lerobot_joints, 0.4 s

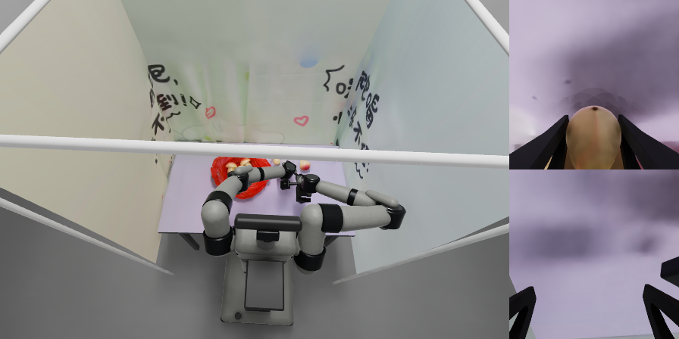R joints -55 74 -74 -142 -6 59 -58, 306 -182 151, 1 -1 -100, 100 -1 1, 89. L joints -51 -12 -81 -56 -30 38 -66, 474 -112 27, 16 12 -98, -86 50 -8, 41. Camera -198 27 1230, 50 2 -86, 5 -100 0
{"right_j1.pos": -54.7, "right_j2.pos": 73.7, "right_j3.pos": -73.8, "right_j4.pos": -142.4, "right_j5.pos": -6.4, "right_j6.pos": 59.2, "right_j7.pos": -58.2, "right_grip.pos": 99, "left_j1.pos": -51.3, "left_j2.pos": -12.2, "left_j3.pos": -80.7, "left_j4.pos": -56.4, "left_j5.pos": -29.9, "left_j6.pos": 37.8, "left_j7.pos": -65.9, "left_grip.pos": 45}

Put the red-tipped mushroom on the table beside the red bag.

{"right_j1.pos": -54.7, "right_j2.pos": 73.7, "right_j3.pos": -73.8, "right_j4.pos": -142.4, "right_j5.pos": -6.4, "right_j6.pos": 59.2, "right_j7.pos": -58.2, "right_grip.pos": 99, "left_j1.pos": -51.3, "left_j2.pos": -12.2, "left_j3.pos": -80.7, "left_j4.pos": -56.4, "left_j5.pos": -29.9, "left_j6.pos": 37.8, "left_j7.pos": -65.9, "left_grip.pos": 70}
